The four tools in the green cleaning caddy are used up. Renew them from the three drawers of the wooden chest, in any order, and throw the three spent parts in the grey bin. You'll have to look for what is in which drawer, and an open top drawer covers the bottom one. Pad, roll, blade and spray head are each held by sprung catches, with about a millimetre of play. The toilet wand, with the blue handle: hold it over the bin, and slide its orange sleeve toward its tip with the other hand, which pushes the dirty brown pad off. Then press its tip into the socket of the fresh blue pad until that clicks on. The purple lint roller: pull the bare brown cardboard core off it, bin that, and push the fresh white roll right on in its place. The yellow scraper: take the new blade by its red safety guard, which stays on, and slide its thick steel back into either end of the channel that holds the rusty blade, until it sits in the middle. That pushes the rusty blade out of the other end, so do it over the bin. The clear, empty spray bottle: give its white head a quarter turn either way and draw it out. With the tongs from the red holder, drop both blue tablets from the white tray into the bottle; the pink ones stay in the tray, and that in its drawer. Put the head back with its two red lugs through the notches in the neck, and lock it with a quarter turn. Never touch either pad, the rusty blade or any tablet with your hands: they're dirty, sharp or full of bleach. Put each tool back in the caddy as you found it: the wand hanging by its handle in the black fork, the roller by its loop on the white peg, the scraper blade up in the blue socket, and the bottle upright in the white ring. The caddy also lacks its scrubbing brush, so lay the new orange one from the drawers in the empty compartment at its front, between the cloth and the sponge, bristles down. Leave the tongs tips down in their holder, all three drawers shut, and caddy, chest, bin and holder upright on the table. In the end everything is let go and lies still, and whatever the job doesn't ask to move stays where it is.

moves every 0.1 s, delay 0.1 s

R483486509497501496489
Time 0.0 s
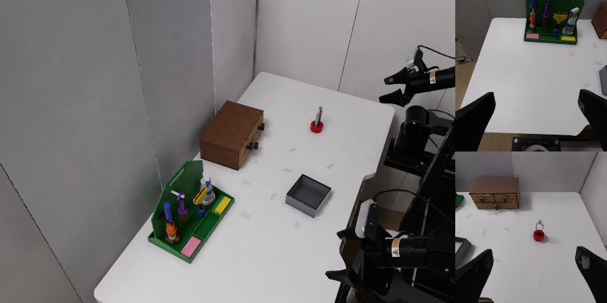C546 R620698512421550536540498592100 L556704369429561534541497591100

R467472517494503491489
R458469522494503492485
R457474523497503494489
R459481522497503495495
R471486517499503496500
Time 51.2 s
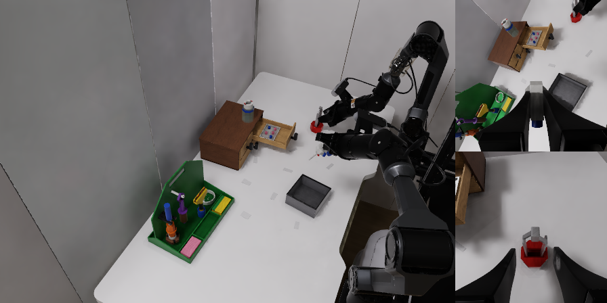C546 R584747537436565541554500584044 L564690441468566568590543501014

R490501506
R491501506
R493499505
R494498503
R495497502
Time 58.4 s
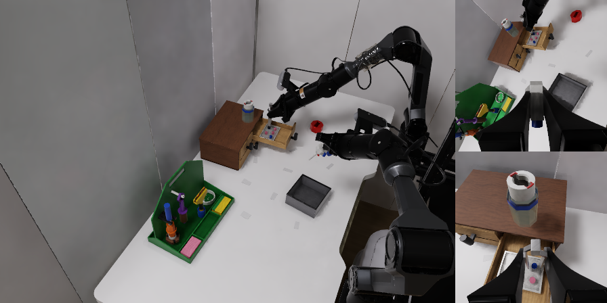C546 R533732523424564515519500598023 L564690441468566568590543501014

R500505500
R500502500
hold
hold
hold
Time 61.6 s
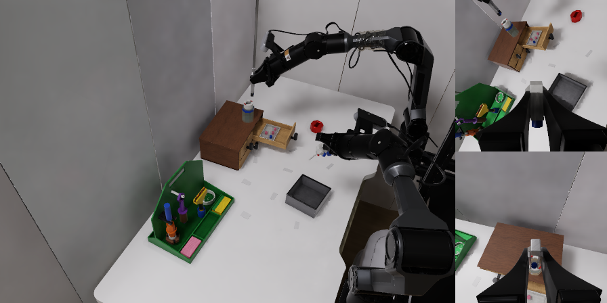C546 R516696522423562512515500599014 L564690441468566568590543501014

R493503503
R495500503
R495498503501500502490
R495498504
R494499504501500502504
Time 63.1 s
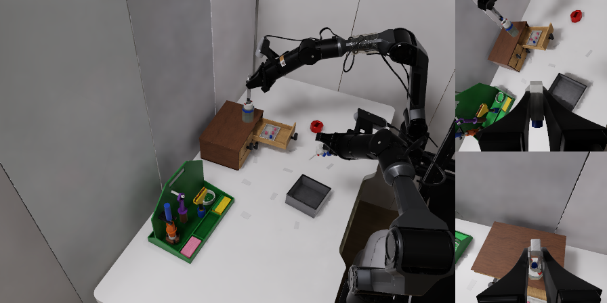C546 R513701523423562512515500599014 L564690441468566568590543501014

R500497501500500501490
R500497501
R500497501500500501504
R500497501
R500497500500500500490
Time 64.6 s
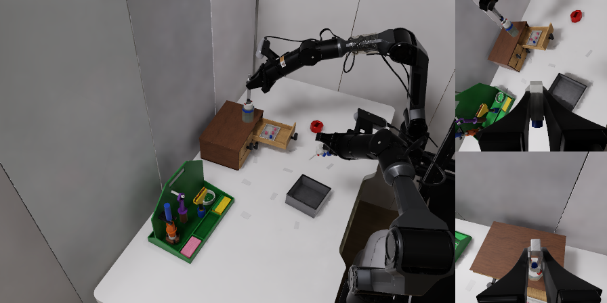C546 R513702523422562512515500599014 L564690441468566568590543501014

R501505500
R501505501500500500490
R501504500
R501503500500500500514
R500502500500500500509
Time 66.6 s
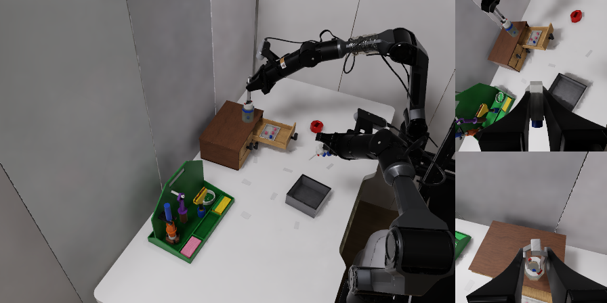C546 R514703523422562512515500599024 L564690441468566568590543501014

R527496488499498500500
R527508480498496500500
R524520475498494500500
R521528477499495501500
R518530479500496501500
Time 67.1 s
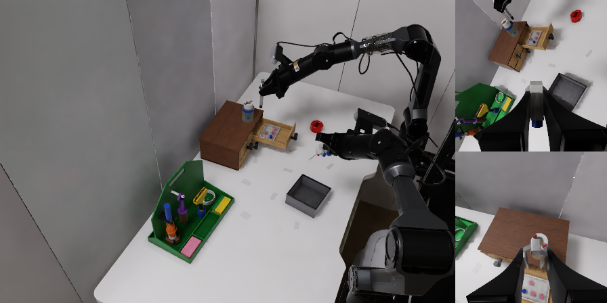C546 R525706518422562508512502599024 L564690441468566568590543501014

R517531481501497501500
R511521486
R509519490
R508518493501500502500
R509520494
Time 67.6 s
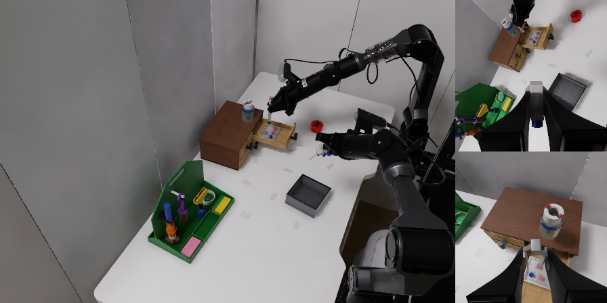C546 R532718512422563507510501600024 L564690441468566568590543501014

R507519495501499501500
R504512496
R500512496
R499513496
R499515497
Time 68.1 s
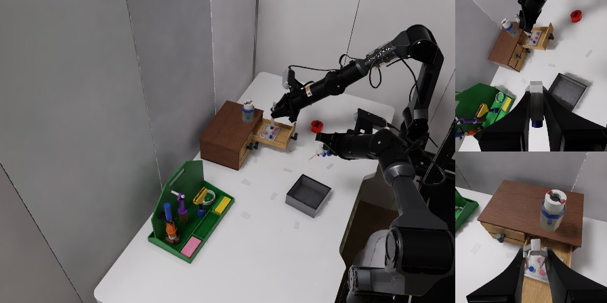C546 R534723512421561508510500600024 L564690441468566568590543501014

R499514498
R499514499
R499513499
R499513498
R499511498
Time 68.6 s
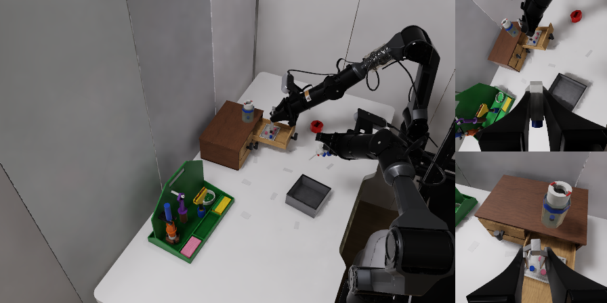C546 R534727511421561508509499600024 L564690441468566568590543501014

R500508498
R500506498
R500505498
R500505498
R500505498
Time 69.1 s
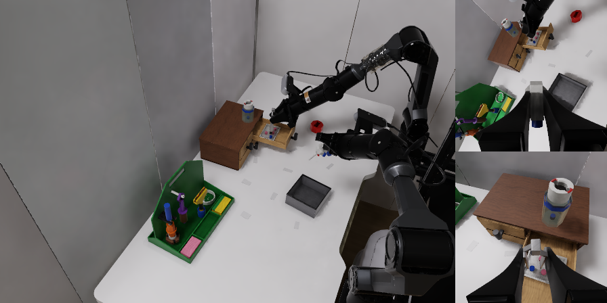C546 R534728511421561508509499600024 L564690441468566568590543501014

R500504498
R500502499
hold
hold
hold
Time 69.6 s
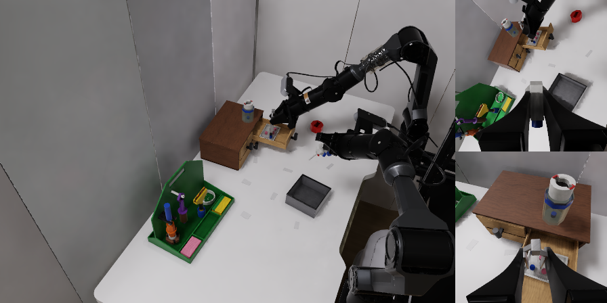C546 R534729511422562507509500600024 L564690441468566568590543501014

R501504499
R501506499
R501507498
R500507499
R500507499
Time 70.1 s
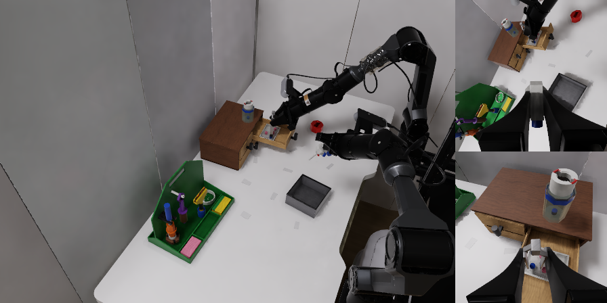C546 R534731511422562507509500600024 L564690441468566568590543501014

R500507499
R500505499
R500503499
hold
hold
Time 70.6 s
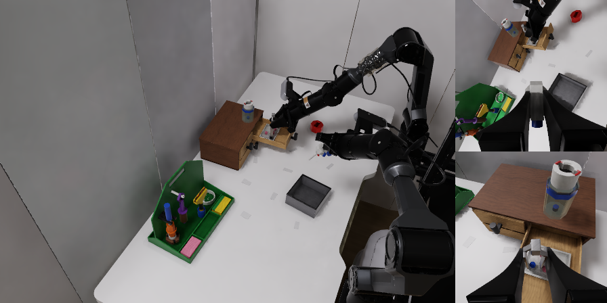C546 R534733511422562507509500600024 L564690441468566568590543501014

hold
hold
R500500499500500500485
R500500499500500500485
R500500499500500500493
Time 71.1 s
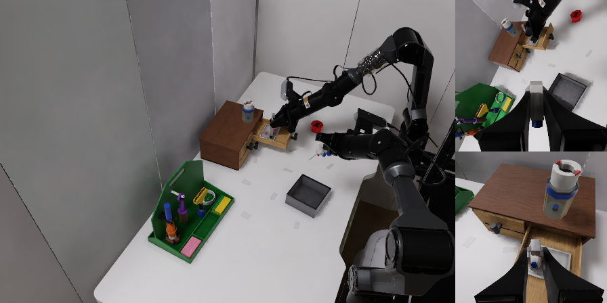C546 R534733511421561507509500600015 L564690441468566568590543501014

R500501499500500500495
R500501499500500500495
R500501499500500500495
hold
hold
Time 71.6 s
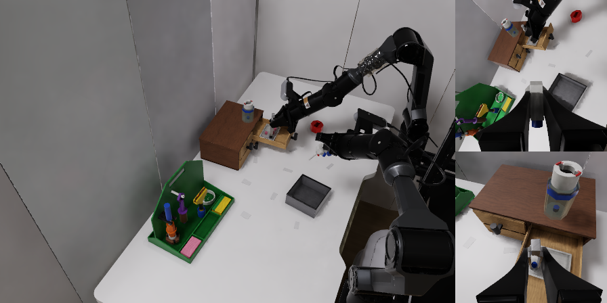C546 R534733511421561507509500600014 L564690441468566568590543501014

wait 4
R501481501
R501461501
R496444504
R489433507501502501490
R477435515501503501490
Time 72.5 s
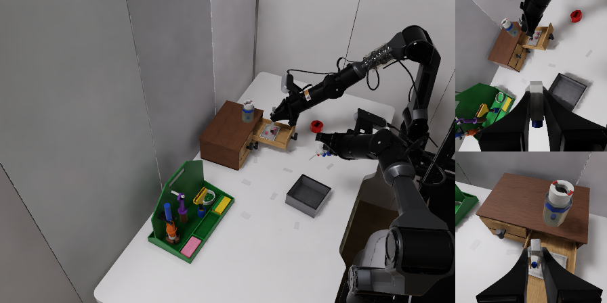C546 R533724511422562507509500600014 L564690441468566568590543501014

R470440524501506501490
R465442529502506500490
R464446531501506499490
R473466525500504499490
R483483517
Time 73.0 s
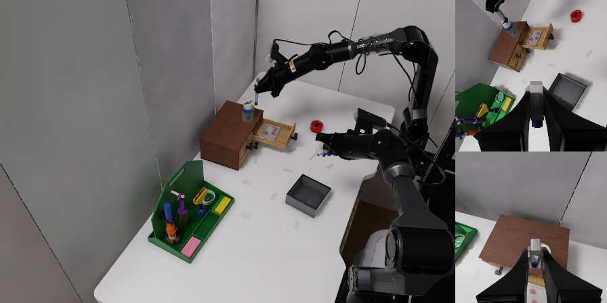C546 R519700519421561512514498599014 L564690441468566568590543501014

R490495512
R493497509
R495497508
R496498507
R497500507
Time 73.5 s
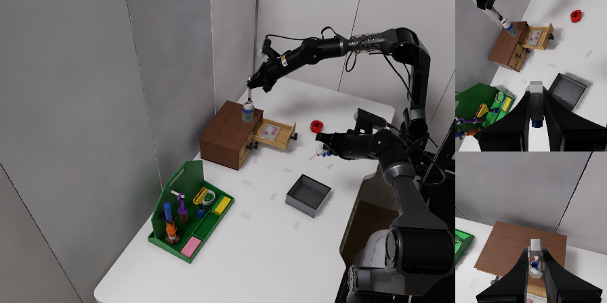C546 R514700521423562512514499599014 L564690441468566568590543501014

R497499507
R498495507
R498493506
R498492506
R499491506
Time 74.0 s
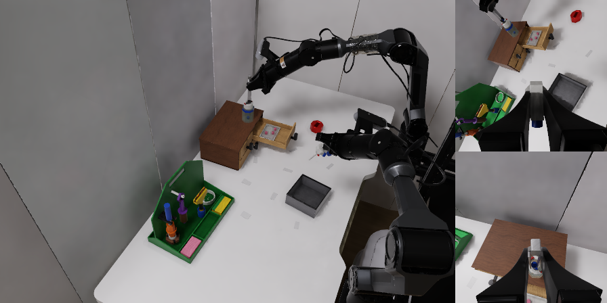C546 R514702522423563512514499599014 L564690441468566568590543501014

R499491506
R499491506
R499492504
R499493502
R499494501
R499495501
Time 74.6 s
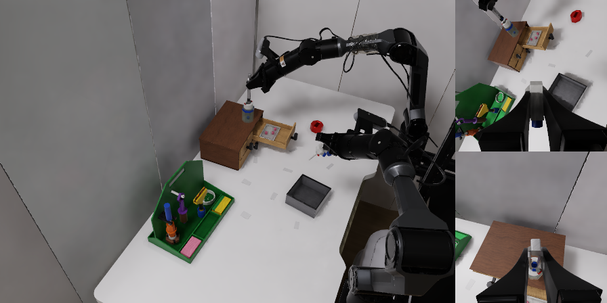C546 R513702523423562512515499599014 L564690441468566568590543501014

R500497501
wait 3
R501502499
R502505499
R502508499
R502509499
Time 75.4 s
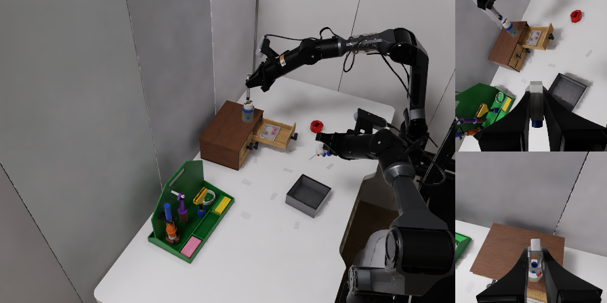C546 R513701523422561513515499599014 L564690441468566568590543501014

R502508499
R502506499
R502505500
R502504500
R501504499
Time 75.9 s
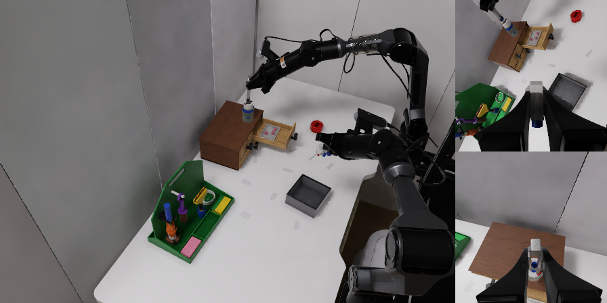C546 R513702523422561513515499599014 L564690441468566568590543501014

R501503499500500499514
R501502500500500499508
hold
hold
hold
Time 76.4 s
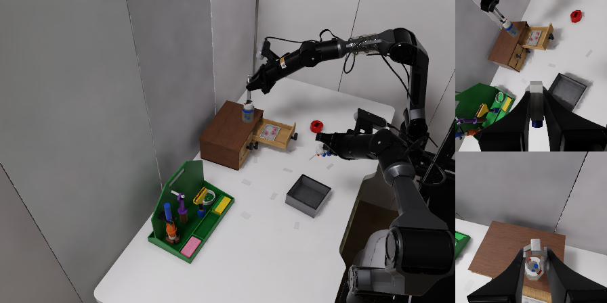C546 R514703523422562513515499599023 L564690441468566568590543501014

hold
hold
hold
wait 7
R509493498
R518486497
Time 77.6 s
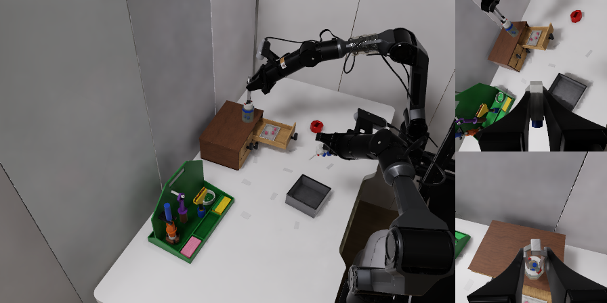C546 R514703523423562513515499599023 L564690441468566568590543501014

R529493499499501500500
R535504503499502501500
R535512506499503501500
R531517511499504502500
R528518515500505503500
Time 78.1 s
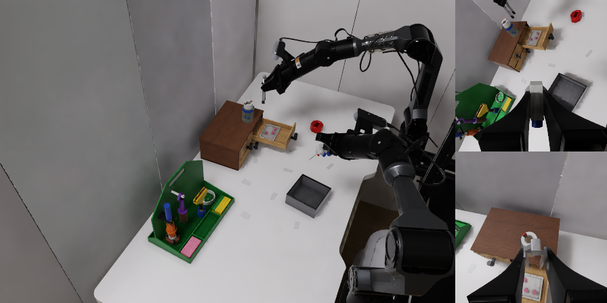C546 R527704523424564513518500598023 L564690441468566568590543501014

R527519517500506503500
R528519517500507503500
R529519517500507503500
R529519516501507503500
R530518515501507503500
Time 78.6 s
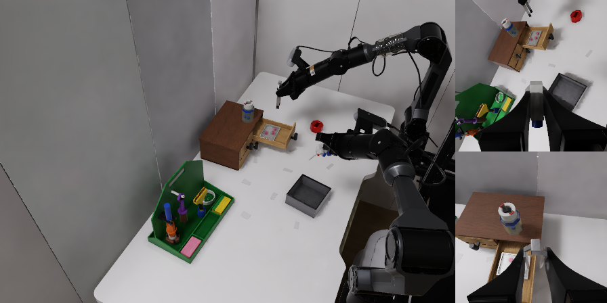C546 R541714529425564519527502596023 L564690441468566568590543501014

R531518514501507503500
R532517514501507502500
R533516513501508502500
R534516511501508502500
R534516510502507502500
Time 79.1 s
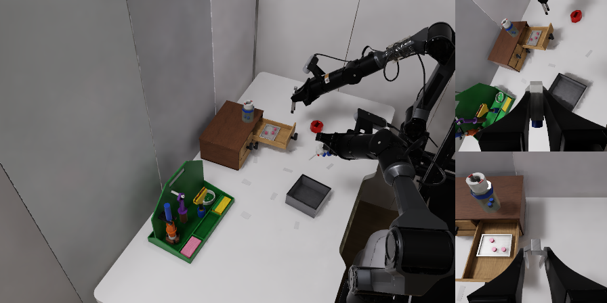C546 R556723534428564527537503593023 L564690441468566568590543501014

R535516509502508502500
R536515508502508502500
R536514508503508502500
R532514508503507502500
R527513507503506501500
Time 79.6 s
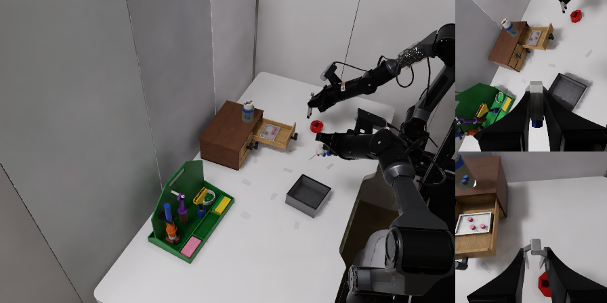C546 R572731536431564535547502588023 L564690441468566568590543501014

R522510506503506501500
R518508504502504501500
R513505504502503501500
R507506504502502502500
R501506503
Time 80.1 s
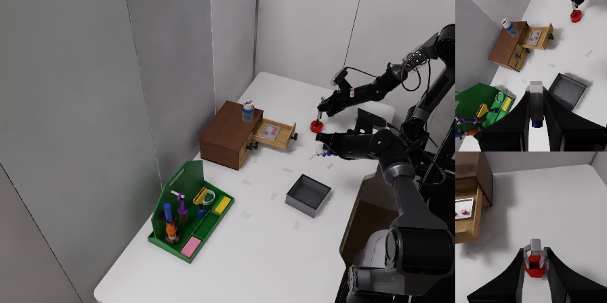C546 R581736538434564541553500585023 L564690441468566568590543501014

R499507502
R499510502
R499510501
R499511501
R499509501
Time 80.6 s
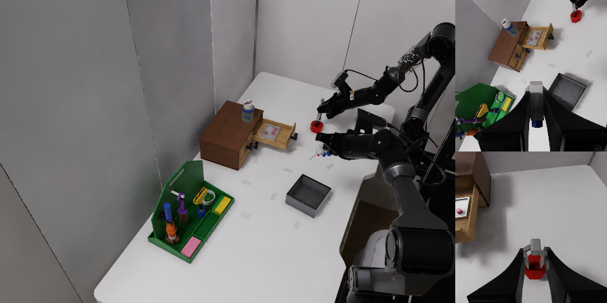C546 R581739539434562542553500585023 L564690441468566568590543501014

R499506500
R500503500
R500502500
R500502500
R500502500
R500502500
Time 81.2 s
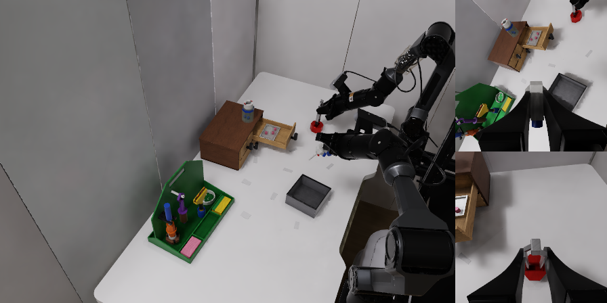C546 R580740539433562542553500585023 L564690441468566568590543501014

hold
hold
hold
hold
R501503500
R501506500
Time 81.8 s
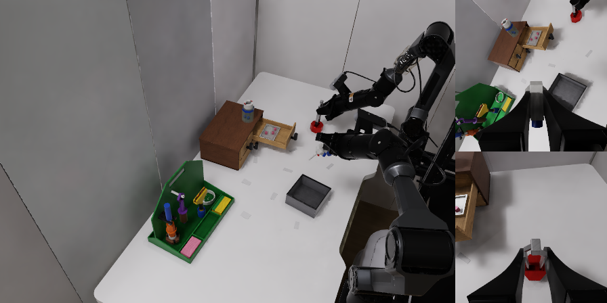C546 R580740539433562542553499585023 L564690441468566568590543501014

R501510500
R500511500
R500510500
R500506500
R500505500
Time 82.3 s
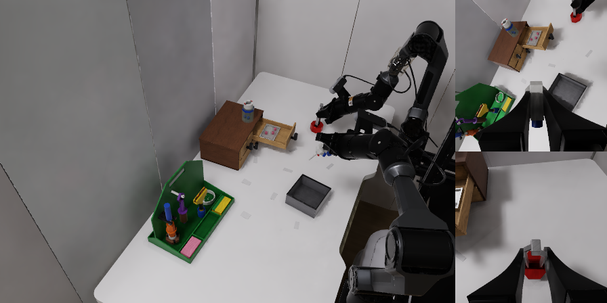C546 R581744539434562542553499585023 L564690441468566568590543501014

R500507500
R500508500
R500508500
R500505500
R500502500
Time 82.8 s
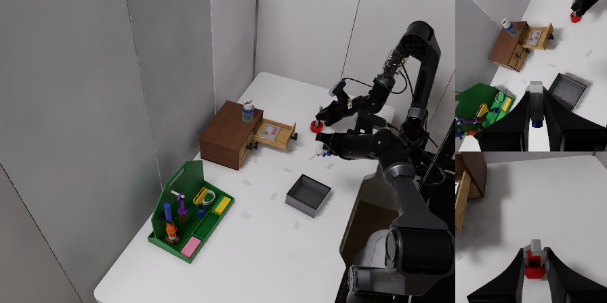C546 R581747539434562542553499585023 L564690441468566568590543501014

hold
hold
hold
R500500500500500499518
R500500500500500499518
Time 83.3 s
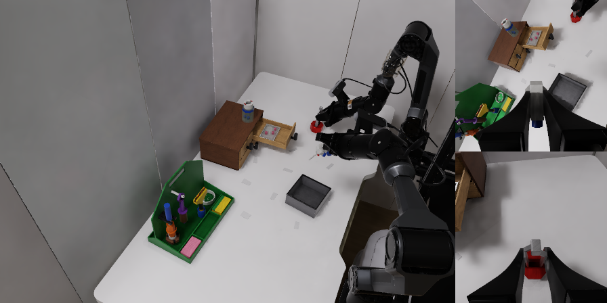C546 R581748539433562542553499585027 L564690441468566568590543501014

R500500500500500499508
hold
hold
hold
hold
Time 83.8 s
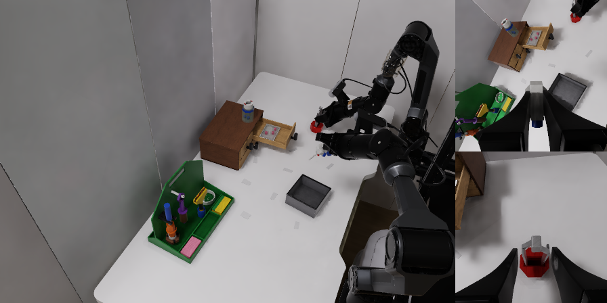C546 R581748538434563542553499585040 L564690441468566568590543501014

R499498501
R499498501
R499499501
hold
hold
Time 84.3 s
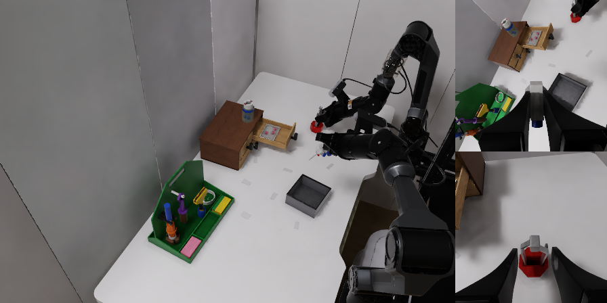C546 R581748539434563542553499585040 L564690441468566568590543501014

hold
R511488493
R523477486
R524462486
R519455489499501497500
R493460493500497498506
R467466494500493501506
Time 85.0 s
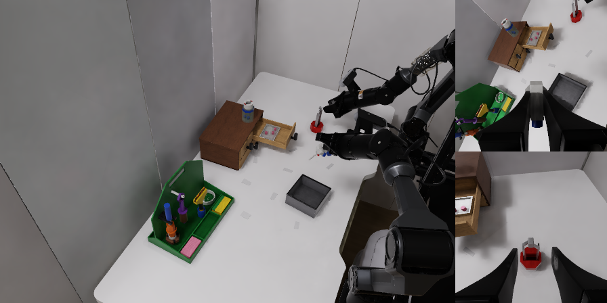C546 R586733536433560544554498584041 L564690441468566568590543501014

R456476496501492503506
R455484497502492504500
R458492498502493502500
R472496499501495502500
R470495498502495503500
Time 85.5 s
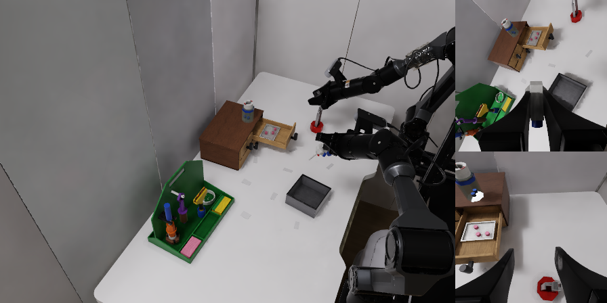C546 R570724535427556538545498589048 L564690441468566568590543501014

R465496496501494504500
R457494494502493504500
R469495496502495503500
R469497494502495504506
R465498491502494504506
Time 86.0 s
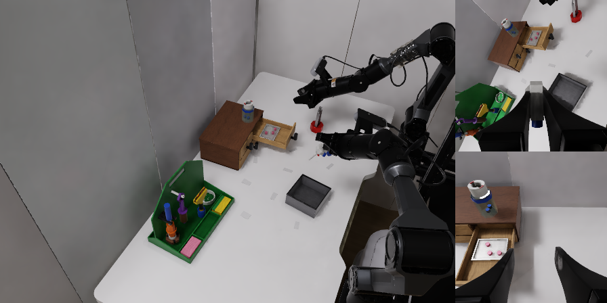C546 R556721534422553534539498592050 L564690441468566568590543501014

R458497489502493505500
R470498492501495504500
R470499490501495504500
R466501487501494504500
R462501485501493505500
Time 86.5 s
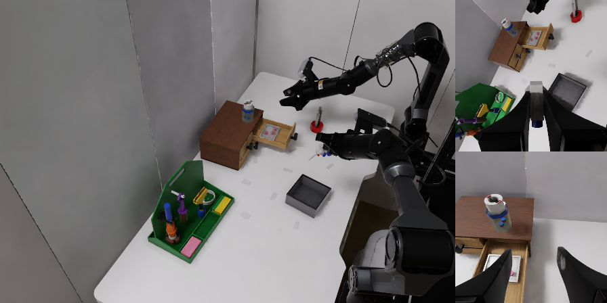C546 R543721531417548529531498595054 L564690441468566568590543501014

R471500488500494504500
R476501489500495504506
R479502489500496503506
R480502488500496503500
R482502490500496503500
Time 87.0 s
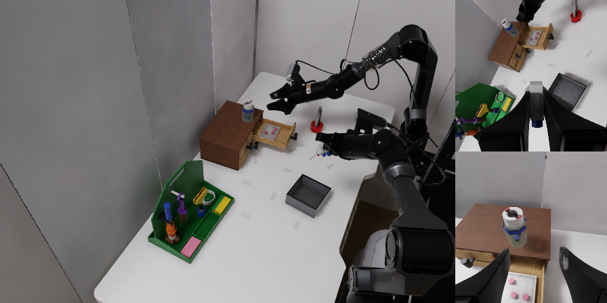C546 R532721526414545523525499597059 L564690441468566568590543501014

R485502492500497503500
R488502493500497502500
R489501493500497502500
R489501493500497502500
R489501493
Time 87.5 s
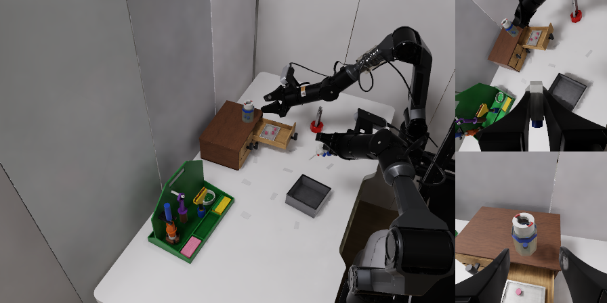C546 R527722524412543520521499598059 L564690441468566568590543501014

R490502493
R493502495
R496502497
R497501499
R498501499
